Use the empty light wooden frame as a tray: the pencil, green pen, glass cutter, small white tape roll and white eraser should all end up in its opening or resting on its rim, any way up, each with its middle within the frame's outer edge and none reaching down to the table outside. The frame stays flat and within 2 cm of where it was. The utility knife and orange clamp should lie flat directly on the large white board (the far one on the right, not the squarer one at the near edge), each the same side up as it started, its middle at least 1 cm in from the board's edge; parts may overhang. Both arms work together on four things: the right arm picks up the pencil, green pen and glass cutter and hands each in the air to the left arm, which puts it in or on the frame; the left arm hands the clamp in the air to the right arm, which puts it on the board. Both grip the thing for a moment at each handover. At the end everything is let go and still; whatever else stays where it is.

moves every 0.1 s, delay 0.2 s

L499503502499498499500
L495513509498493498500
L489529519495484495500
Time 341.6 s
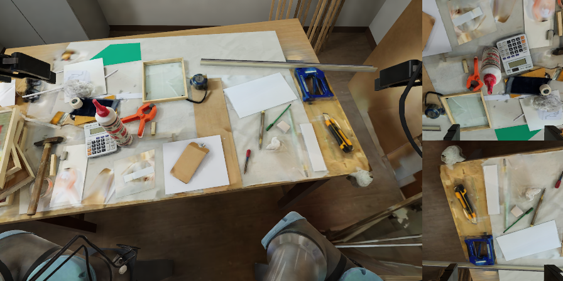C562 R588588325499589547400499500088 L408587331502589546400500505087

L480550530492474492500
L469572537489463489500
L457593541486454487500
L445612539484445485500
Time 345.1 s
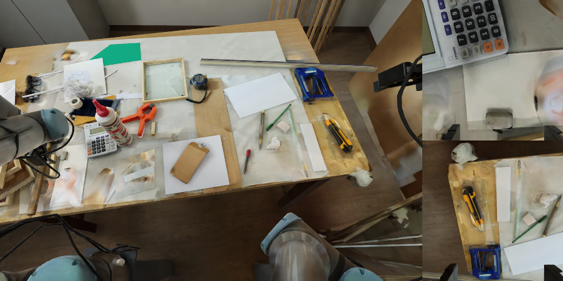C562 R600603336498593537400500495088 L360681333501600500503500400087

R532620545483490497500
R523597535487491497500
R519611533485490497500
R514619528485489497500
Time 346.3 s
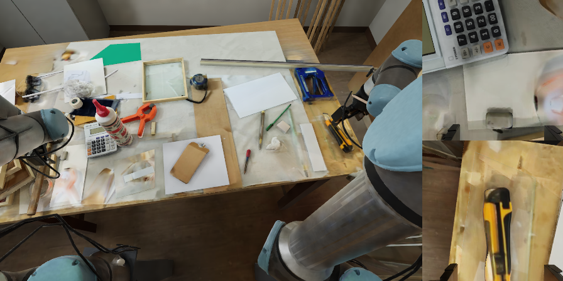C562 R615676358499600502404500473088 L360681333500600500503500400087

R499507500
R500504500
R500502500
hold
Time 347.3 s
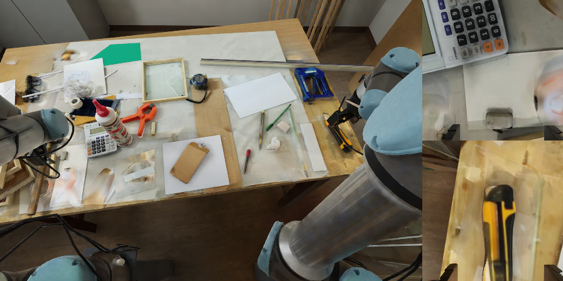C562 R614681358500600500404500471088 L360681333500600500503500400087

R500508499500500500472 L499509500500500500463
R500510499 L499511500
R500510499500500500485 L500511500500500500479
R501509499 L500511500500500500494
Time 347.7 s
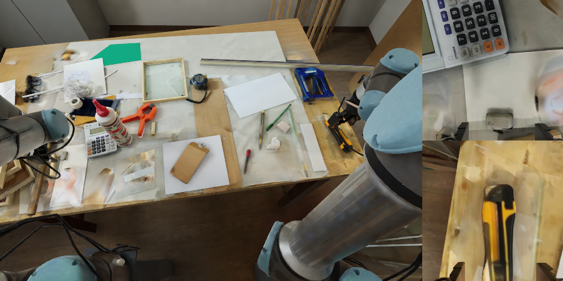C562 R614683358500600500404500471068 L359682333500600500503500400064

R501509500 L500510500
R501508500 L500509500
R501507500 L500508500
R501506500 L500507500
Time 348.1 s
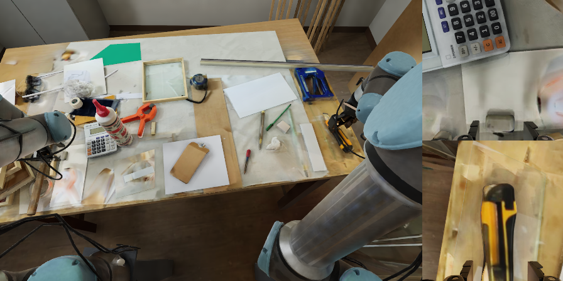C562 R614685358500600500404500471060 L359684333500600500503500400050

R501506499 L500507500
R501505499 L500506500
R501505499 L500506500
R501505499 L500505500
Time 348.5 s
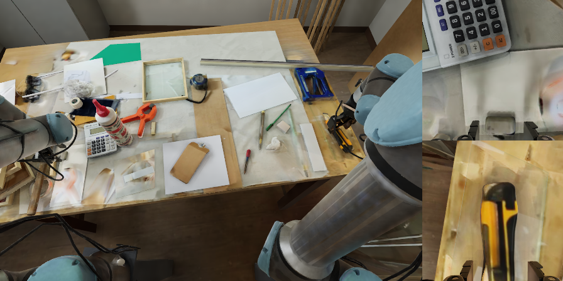C562 R614686358500600500404500471060 L359686333500600500503500400050

R501505500 L500505500
R501504500 L500505500
R501504500 L500505500
R501504500 L500505500
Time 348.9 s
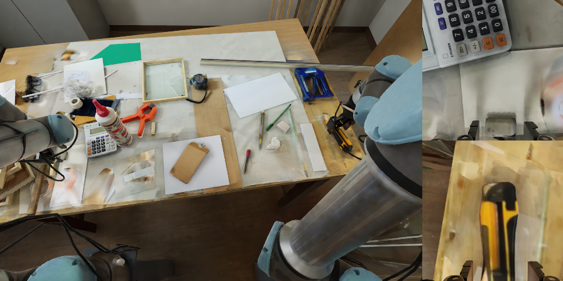C562 R614688357500600500404500471060 L359687333500600500503500400050

R501504500 L500505500
R501504499 L500505500
R501504499 L500505500
R501504499 L500505500
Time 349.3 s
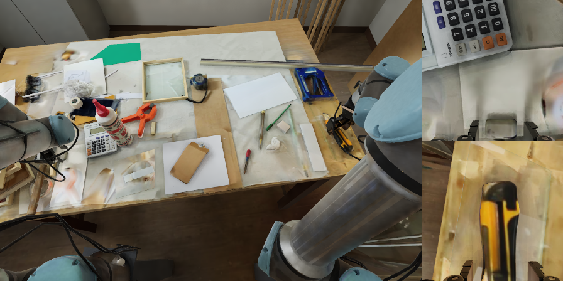C562 R614688358500600500404500471060 L359688333500600500503500400050

R501503500 L500504500
R501502500 L500503500
hold
hold
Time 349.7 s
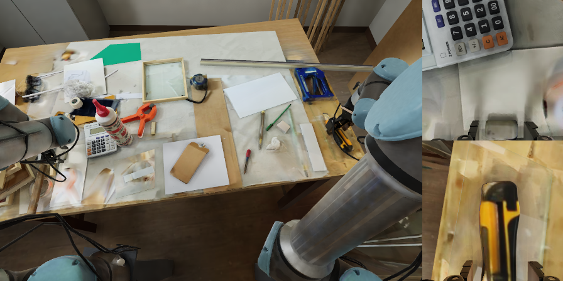C562 R614689357500600500404500471060 L359689333500600500503500400050

hold
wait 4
R501500500500500500460 L500499500500500500460
R500500500500500500460 L500499500500500500460
R500500500500500500460 L500499500500500500460
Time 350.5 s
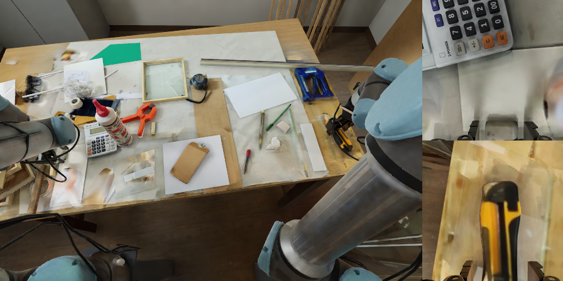C562 R614690357500600500404500471060 L359690333500600500503500400050

hold
R500500500500499500460 L500499500500500500464
R500500500500499500460 L500499500500500500465
R500500500500499500460 L500499501500500501465
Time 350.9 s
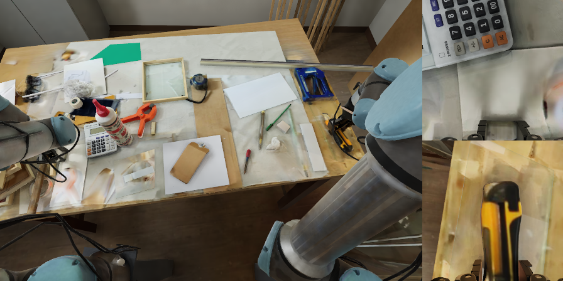C562 R615690357500600500404500471042 L359690333500600500503500400035

R500500500500500500460
hold
hold
hold
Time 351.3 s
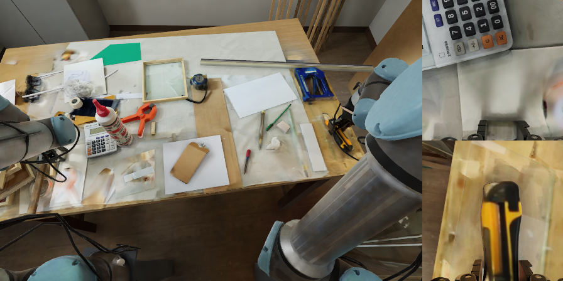C562 R615690357500600500405500470042 L359689333500600500503500400035

hold
R497483503 L502484503500501500490
R494466505 L504467506500503499490
R482451519500503500490 L514453520500510499490
R469441532500505500490 L524444535500517499490
R469449532500505500490 L524453534500517500490
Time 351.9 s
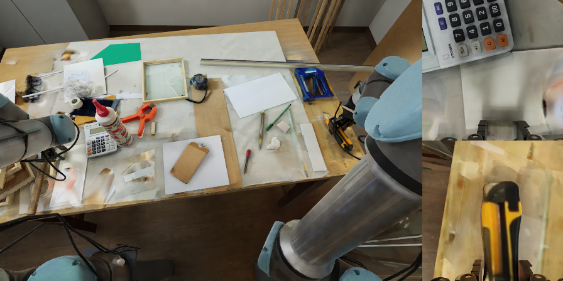C562 R614687358500600500404500471042 L360686334500600500502500400035

R471459529500505500490 L521464529500514500490
R477469523500504500490 L516475521500511500490
R481476519500503500490 L511483515500508500490
R484480516 L508487512500506500490
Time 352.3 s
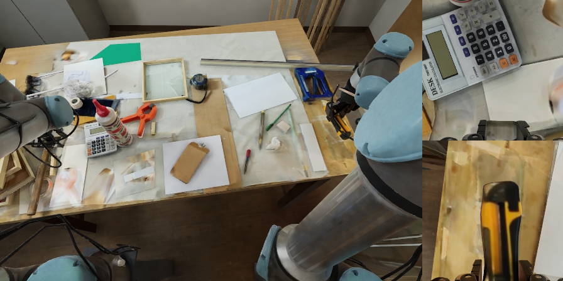C562 R608675365500600500403499475042 L365675342500600500489500401035

R486482514500502500490 L507490510500505500490
R487484513 L506491509500504500490
R488485512 L505492508500504500490
R489487511501502499490 L505493507500503500490
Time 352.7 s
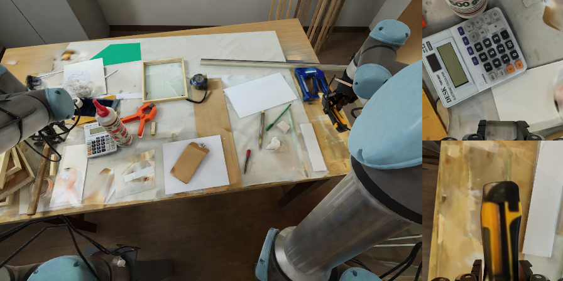C562 R604670369499600499403499477042 L367671345500600500484500401035

R491489509 L504494506
R492490508 L503496504
R493491508 L502497502
R493491507 L501498501
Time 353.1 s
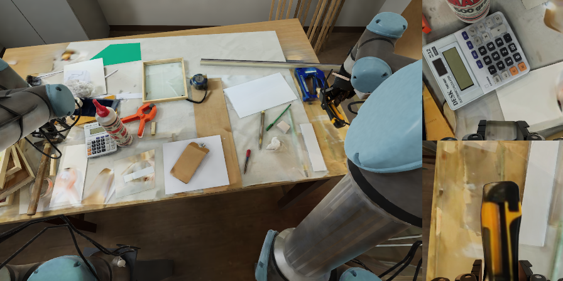C562 R601668371500600499402500479042 L369670347500600500481500402035

R494492507
R494492506500501500490
R494493505
R495494505
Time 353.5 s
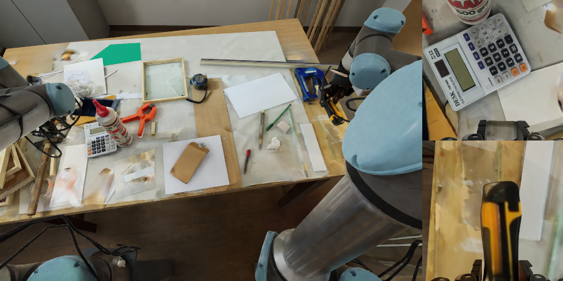C562 R600666373500600500402500479042 L369669347500600500481500402035

R495495504
R496496504
R496496504
R496496504
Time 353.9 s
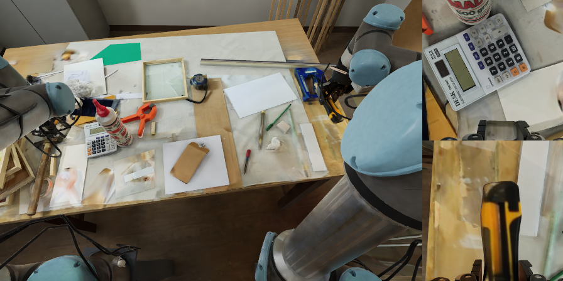C562 R599664374500600500402500480042 L369669347500600500481500402035

R496496503
R497497503
R497497503
R497497503
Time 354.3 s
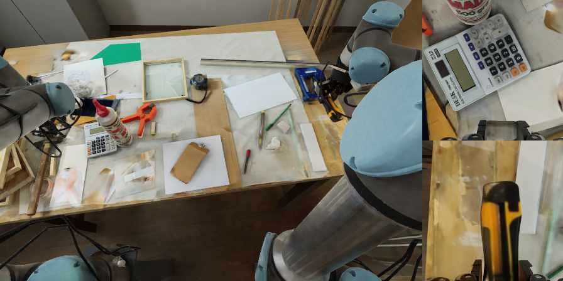C562 R598664375500600500402500480042 L369669347500600500481500402035

R497497503
R497497503500501500490
R497497503
R497497503
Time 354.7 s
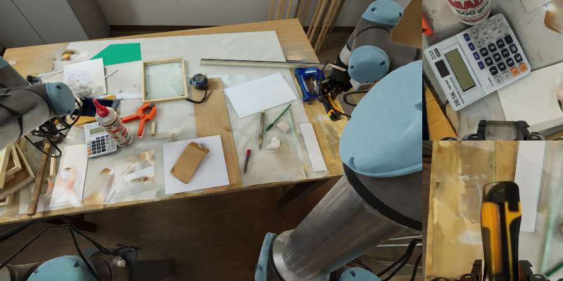C562 R597663375500600500402500480042 L369669347500600500481500402035

R497497503
R497498502
R498498502
R498499501
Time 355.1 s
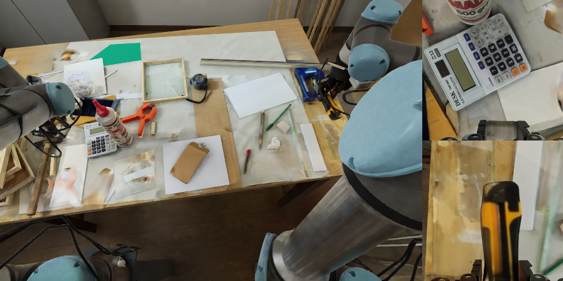C562 R597662376500600500402500481042 L369669347500600500481500402035

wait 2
L501500505500502500490
L505499519500507500490
L511497541500514500490
L520496568500522500490
L531496593500530500490
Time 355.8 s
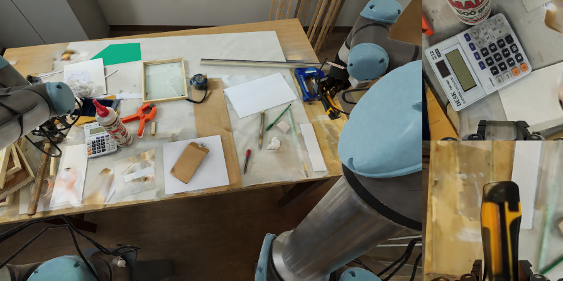C562 R596662376500600500402500481042 L369669348500600500479500402035

L543498615500537500490
L537499594500530500490
L548503604500535500490
L560508611499539500490
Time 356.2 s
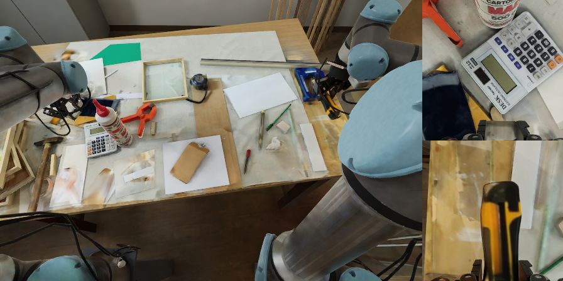C562 R596662376500600500402500481042 L376668368500600500458500409035

L551508589499532500490
L564513598499536500490
L575519601500539500490
L562516581500532500490
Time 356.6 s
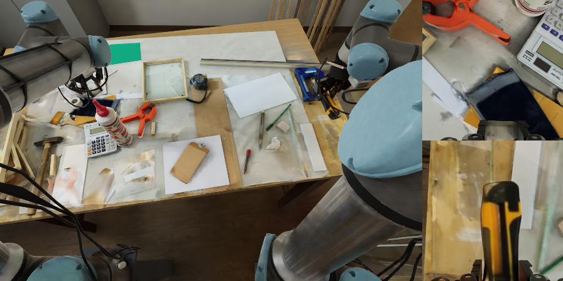C562 R596662376500600500402500481042 L388669393500600500433500425035

L573521584500535500490
L579525581500536500490
L586529579500537500490
L585531572500536500490
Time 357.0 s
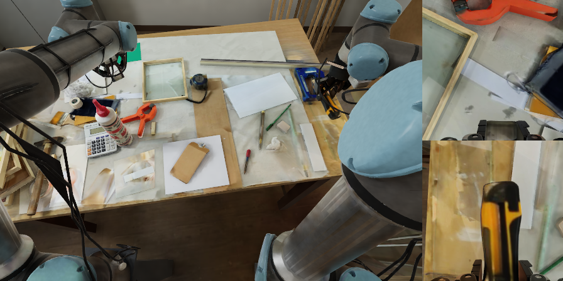C562 R596662376500600500402500481042 L404673414500600500415500448035

L576529559500532500490
L559523543500524500490
L539516527500516500490
L523510515499509500490
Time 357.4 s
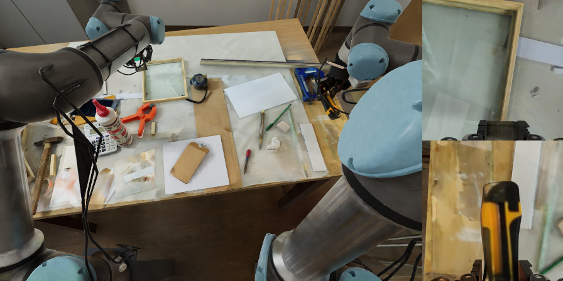C562 R596662376500600500402500481042 L426680433500600500403500477035

L513506508499505500490
L507503504
L504502502
L502501501
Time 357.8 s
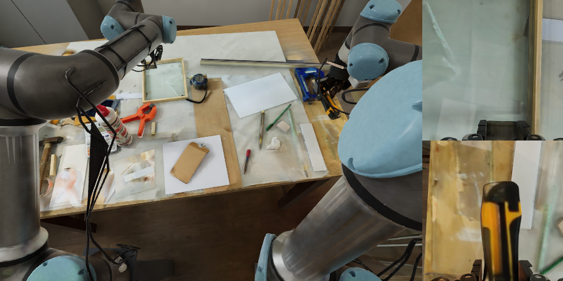C562 R596662376500600500402500481042 L431682436500600500401500484035

hold
hold
hold
hold
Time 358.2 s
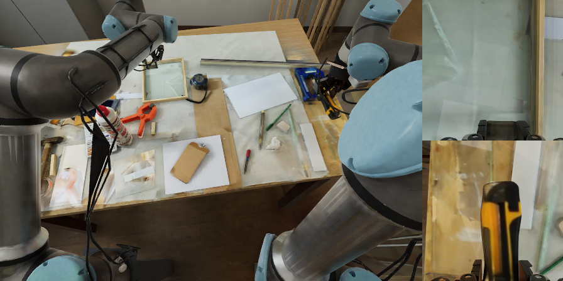C562 R596662376500600500402500481042 L432683437500600499401500485035

hold
R493504512
R472516543500502500490
R440535579500504500490
R406556607500506500490
R417550590500505500490
R404559587500506500490
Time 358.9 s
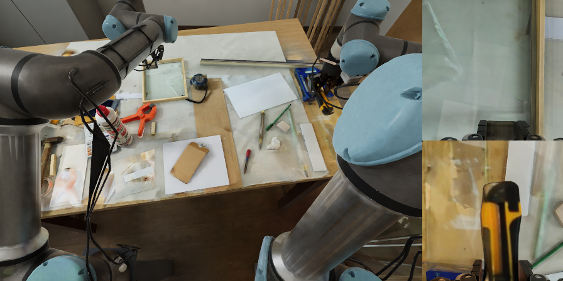C562 R591665385500600500401500483042 L432683437500600499401500486035

R429544559500504500490
R436540547500503500490
R456527530
R472518519
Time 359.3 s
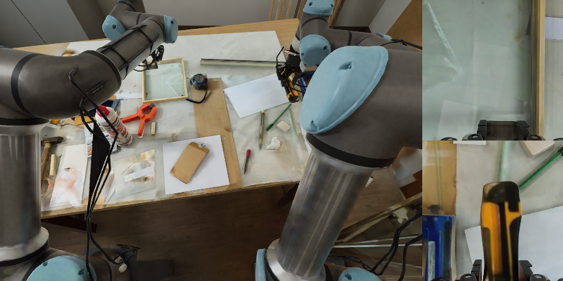C562 R571678406500600500401500487042 L432683437500600499401500485035

R484511510
R491506505
R495503503
R497502501
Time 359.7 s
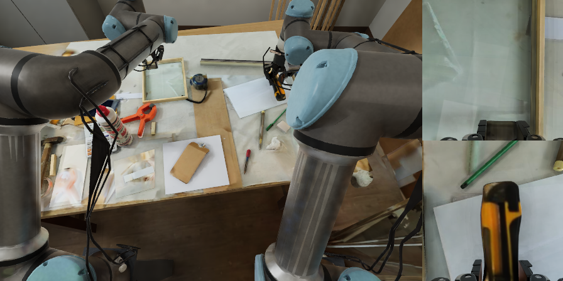C562 R563683412500600500401500489042 L432683437500600499401500485035

R498501501
hold
hold
hold
